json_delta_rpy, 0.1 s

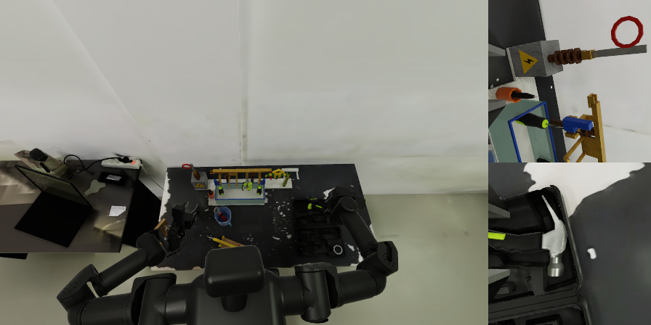R 377 -508 81, 1 4 -100, -96 28 0, 53. L 393 208 201, 83 -26 -50, -30 -95 0, 45. Camera 44 -28 1300, 46 -3 -89, -6 -100 0

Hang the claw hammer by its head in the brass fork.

{"right": {"position": {"x": -0.1, "y": -3.9, "z": -4.0}, "rotation": {"roll": 3.0, "pitch": -1.1, "yaw": 0.3}, "grip": 0.30}, "left": {"grip": 0.44}}
